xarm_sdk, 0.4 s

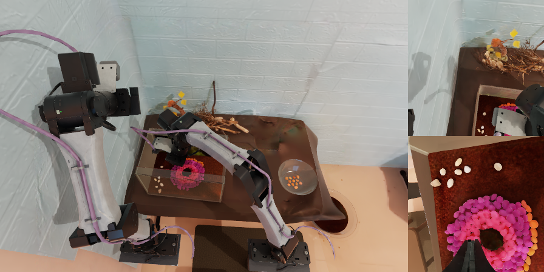R 271 166 151, -8 29 -95, 98 -16 -13, 0. L 300 287 457, 72 7 -69, 11 -99 1, 90. Camera -101 28 914, 55 3 -84, 6 -100 0
right.set_servo_cartesian([271.3, 165.6, 150.9, -172.0, -15.7, 78.5])
right.set_gripper_position(0)
left.set_servo_cartesian([300.5, 286.9, 456.8, 179.0, -46.3, 7.0])
left.set_gripper_position(850)

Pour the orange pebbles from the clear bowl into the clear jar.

right.set_servo_cartesian([277.0, 166.3, 236.8, -179.0, -25.1, 86.4])
left.set_servo_cartesian([300.7, 286.9, 456.8, 179.1, -46.2, 6.9])
